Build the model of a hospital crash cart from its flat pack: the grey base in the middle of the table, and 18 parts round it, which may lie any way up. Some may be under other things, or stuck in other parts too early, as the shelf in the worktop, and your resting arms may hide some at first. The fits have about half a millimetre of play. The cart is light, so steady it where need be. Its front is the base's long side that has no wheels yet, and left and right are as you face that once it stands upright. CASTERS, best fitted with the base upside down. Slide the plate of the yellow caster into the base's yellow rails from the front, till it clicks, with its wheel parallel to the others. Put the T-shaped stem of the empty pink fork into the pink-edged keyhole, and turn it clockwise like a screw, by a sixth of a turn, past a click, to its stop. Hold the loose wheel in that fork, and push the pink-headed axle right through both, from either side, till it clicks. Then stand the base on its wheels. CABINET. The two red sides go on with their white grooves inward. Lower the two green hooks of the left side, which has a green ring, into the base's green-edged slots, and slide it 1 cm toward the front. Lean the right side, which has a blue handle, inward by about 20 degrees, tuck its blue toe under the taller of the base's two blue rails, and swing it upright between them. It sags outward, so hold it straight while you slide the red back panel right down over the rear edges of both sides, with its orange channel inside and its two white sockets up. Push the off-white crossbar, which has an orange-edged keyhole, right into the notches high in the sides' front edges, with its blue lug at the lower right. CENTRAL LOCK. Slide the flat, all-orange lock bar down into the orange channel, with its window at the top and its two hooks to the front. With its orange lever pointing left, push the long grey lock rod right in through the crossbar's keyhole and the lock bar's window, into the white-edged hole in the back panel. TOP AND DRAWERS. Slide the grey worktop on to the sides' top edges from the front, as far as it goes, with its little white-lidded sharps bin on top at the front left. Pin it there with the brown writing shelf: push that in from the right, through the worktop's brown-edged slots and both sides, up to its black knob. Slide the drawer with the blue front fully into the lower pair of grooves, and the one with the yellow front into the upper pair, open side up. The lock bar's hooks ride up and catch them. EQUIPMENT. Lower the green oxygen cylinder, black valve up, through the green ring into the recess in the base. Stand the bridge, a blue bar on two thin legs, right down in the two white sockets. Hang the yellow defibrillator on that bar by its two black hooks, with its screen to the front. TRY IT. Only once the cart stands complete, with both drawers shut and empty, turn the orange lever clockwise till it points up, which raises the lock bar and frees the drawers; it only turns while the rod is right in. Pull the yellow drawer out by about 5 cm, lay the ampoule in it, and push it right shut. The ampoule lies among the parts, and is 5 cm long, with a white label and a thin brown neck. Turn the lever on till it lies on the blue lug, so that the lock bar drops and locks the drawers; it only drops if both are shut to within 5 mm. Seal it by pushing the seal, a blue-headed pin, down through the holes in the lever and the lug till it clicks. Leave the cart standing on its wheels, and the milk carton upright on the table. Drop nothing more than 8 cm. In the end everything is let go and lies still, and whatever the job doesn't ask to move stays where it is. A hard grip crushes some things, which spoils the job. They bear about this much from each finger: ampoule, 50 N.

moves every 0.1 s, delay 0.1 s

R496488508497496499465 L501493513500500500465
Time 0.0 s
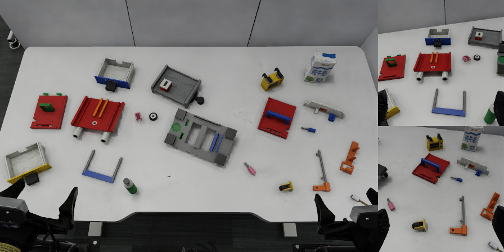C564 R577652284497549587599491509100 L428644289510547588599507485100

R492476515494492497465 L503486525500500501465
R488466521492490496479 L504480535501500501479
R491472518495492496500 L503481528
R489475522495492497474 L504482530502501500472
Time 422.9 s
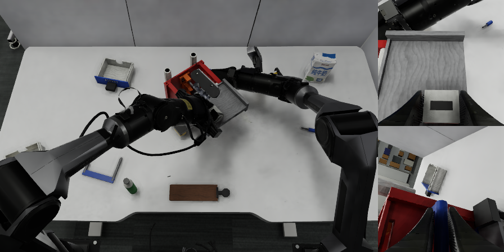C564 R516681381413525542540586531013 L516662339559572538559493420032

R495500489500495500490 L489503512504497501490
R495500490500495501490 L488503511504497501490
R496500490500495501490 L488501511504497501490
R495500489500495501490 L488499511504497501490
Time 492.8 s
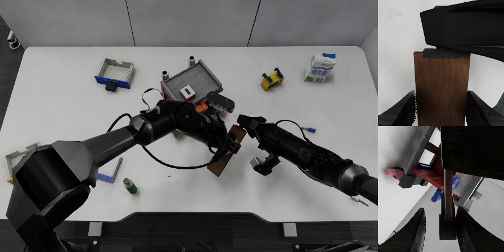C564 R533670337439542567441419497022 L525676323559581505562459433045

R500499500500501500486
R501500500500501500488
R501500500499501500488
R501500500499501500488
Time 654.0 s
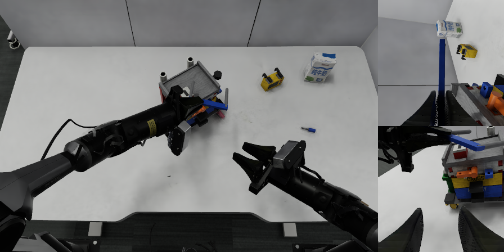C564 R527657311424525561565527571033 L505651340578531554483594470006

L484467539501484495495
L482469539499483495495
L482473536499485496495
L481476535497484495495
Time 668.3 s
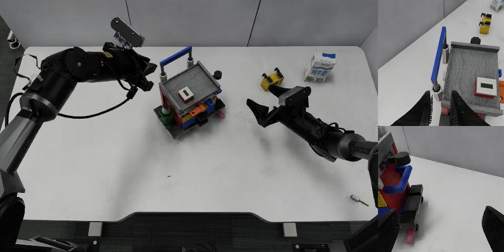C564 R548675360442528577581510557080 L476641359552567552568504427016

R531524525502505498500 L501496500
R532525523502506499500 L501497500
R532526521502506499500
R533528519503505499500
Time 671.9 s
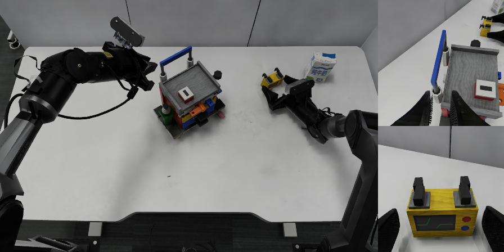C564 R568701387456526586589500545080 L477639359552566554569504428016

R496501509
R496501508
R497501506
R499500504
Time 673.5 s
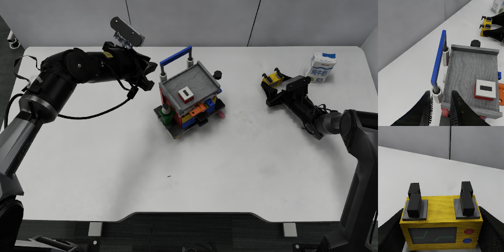C564 R567702390456526586589501545062 L477639359552566554569504428016

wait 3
R500493500
R500486500
R500478499
R499471498
R497466490
R496464483
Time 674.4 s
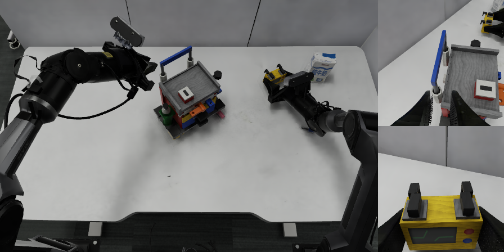C564 R567697390458527587590502544062 L477639359552566554569504428016

R487458484503500497490
R479452488505501495490
R467448498508502493490
R461447507509504493490
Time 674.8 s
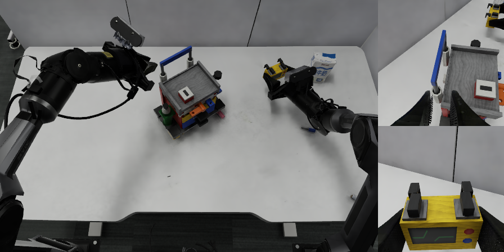C564 R563684387459526587590498543062 L477639359552566554569504428016

R457449509509505494490
R455449508508505495490
R453447503507503497490
R452447499506502498490
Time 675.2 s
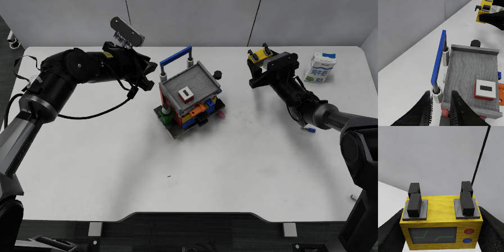C564 R548670389464522590591489540062 L477639359552566554569504428016

R451450492504500500490
R450452488503499501490
R450455482502498503490
R450456478501497503490
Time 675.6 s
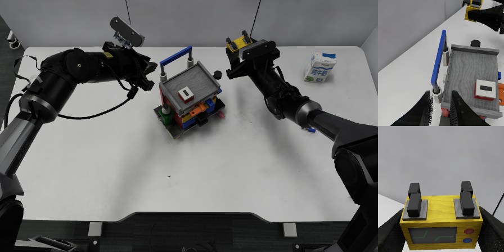C564 R530656387463520591591487540062 L477639359552566554569504428016

R456461477500496504490
R462465478500495503490
R468469479500495503490
R469472479500495503490
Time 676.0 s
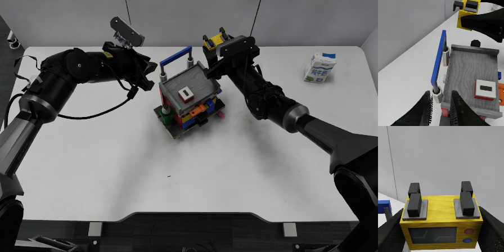C564 R515647380458521588589492545062 L477639359552566554569504428016

R469472477500495504490
R470474478500494504490
R468476478499494503490
R466479477498493503490
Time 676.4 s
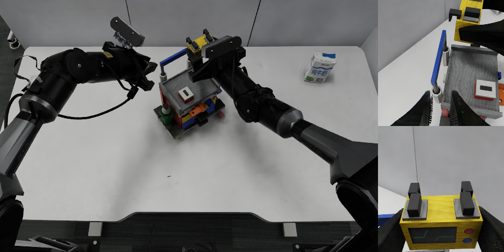C564 R505642374453522585587497549062 L477639359552566554569504428016

R474483482499494502490
R480495492499496501490
R484504501499498499490
R490505504
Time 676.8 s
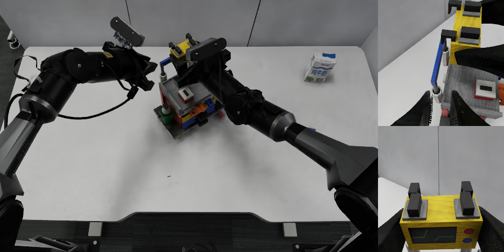C564 R495639368446524581583500556062 L477639359552566554569504428016

R493511506
R495513506500500499490
R496508506
R498506505
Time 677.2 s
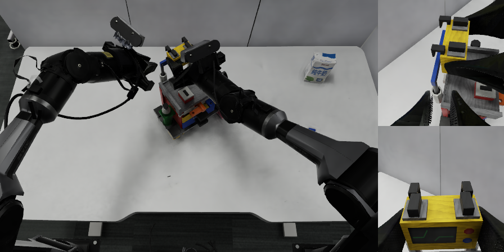C564 R492645370446528580583501556062 L477639359552566554569504428016

R499502505
R500501505503500500490
R501500504503500500490
R501501503
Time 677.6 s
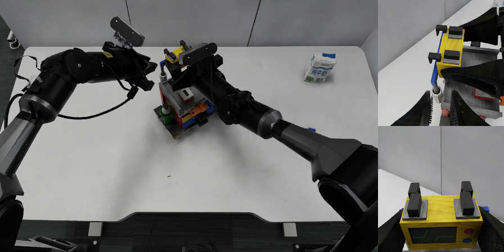C564 R491648370446528579583502556062 L477639359552566554569504428016

R501502502503500500490
R502504502503501500490
R502505502
R502503502
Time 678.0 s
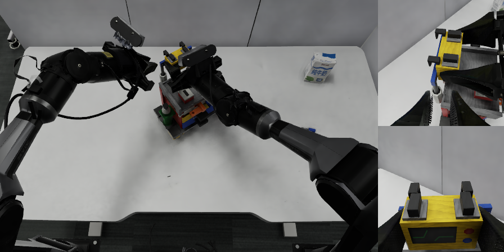C564 R491650371446528579583502556062 L477639359552566554569504428016

R502500501
R502498501
R502497501
R502497502
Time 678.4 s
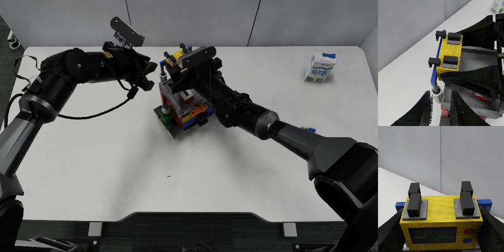C564 R491651371446528580583501556062 L477639359552566554569504428016

R502497502
R502497501
R501498501
R501499500
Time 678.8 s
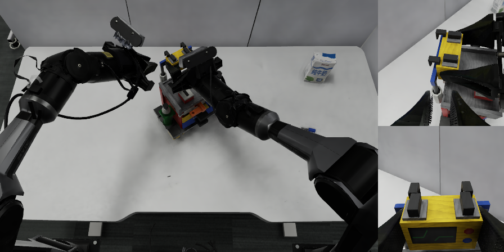C564 R492650371446527580583501555062 L477639359552566554569504428016

hold
hold
hold
hold
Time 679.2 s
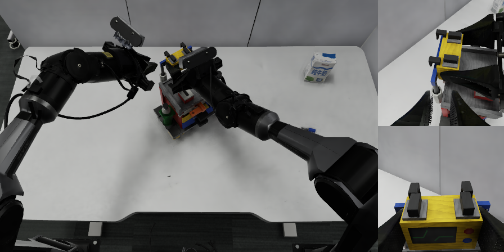C564 R492650371446526580583500556062 L477639359552566554569504428016

R500501501
R500503501
R500505501
R500507501
R501509501
R501510501
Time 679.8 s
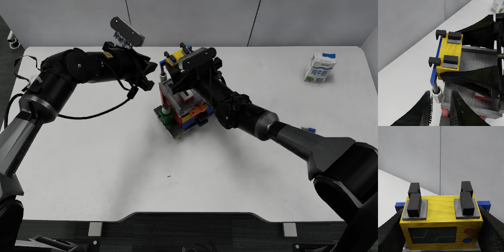C564 R491650371446526580583500556062 L477639359552566554569504428016

R501510501
R501510502
R501509502498500500490
R501508501
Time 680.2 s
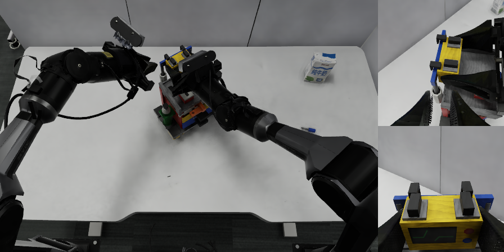C564 R491653371446526580583500556062 L477639359552566554569504428016

R502508501
R502509501498501499490
R502511501498501498490
R502512501497501498490
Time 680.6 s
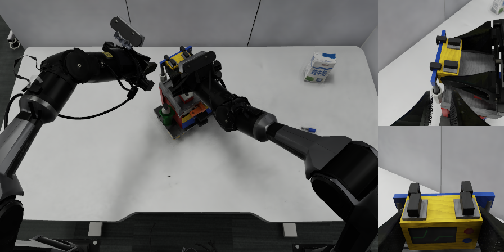C564 R491653371446526580583500556062 L477639359552566554569504428016

R501508501498501499490
R501504501
R501503501
R500503501
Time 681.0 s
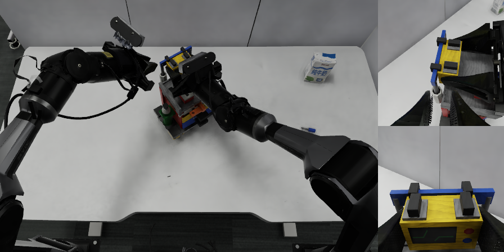C564 R492655371446527580583499556062 L477639359552566554569504428016

R500503500
R500503501
R500503501
R500503500
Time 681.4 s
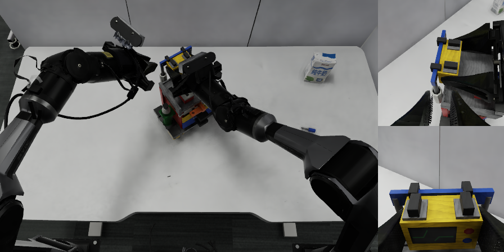C564 R492655371447527580583499556062 L477639359552566554569504428016

R500503500
hold
hold
hold
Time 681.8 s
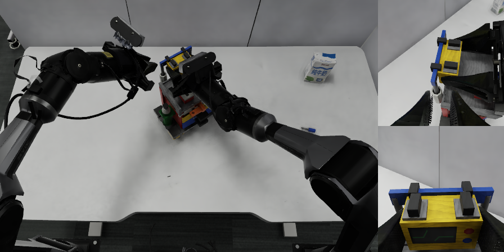C564 R492655371447527580583500555062 L477639359552566554569504428016

R500501500500500500514
R500501500500500500511
R500501500500500500509
hold
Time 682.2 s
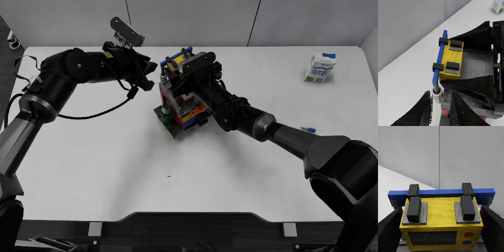C564 R492655371447527580583500555072 L477639359552566554569504428016

hold
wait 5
R503498495 L488508507501495503517
R506497490 L477515514502490506517
R508496487 L470519518503486507509
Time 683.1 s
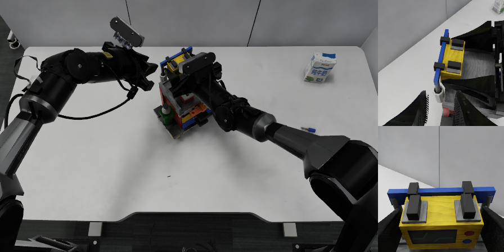C564 R492656371447528580583500555072 L475640360550567555570506429028

R511490485502499500500 L465520521504485508517
R511487485505499499500 L462521522505484508516
R510486486505499499500 L463520521506486508509
R510487486507499497500 L462520522507486508500
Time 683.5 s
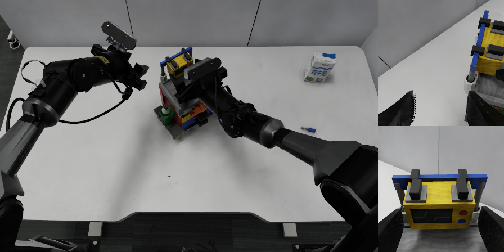C564 R496655366447529580583498556072 L466646365536567565579515441048

R510487486509498495500 L461521522509487508500
R509487487509498495500 L465519520509488507500
R511485484512498493492 L468520519512491507500
R513483481515497490492 L470520519516494507500
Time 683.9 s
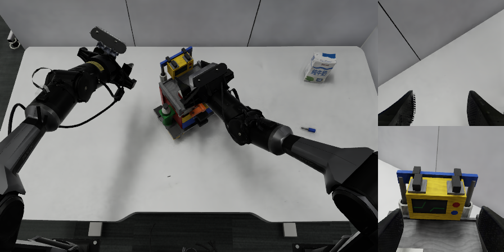C564 R499653363447526581582492556072 L456651370522564574584526452048

R517482477518496487484 L484523512516502503500
R519481475520496486488 L498525504515509499500
R519482474520496485484 L514526492510515495500
R518484474520497485489 L525527483505519492500
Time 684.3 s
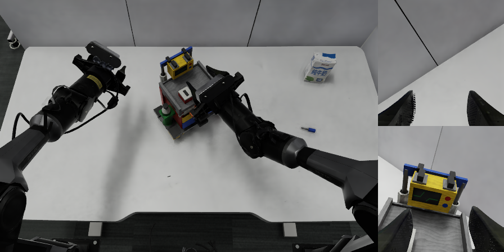C564 R504649357447521582578473557054 L449657374518551584583537459048

R512487480515498489494 L522521485501515493500
R511491482514498490493 L522520481497514492500
R511494483514498489493 L522521477495514491500
R511495485513499490500 L519521478495513492500
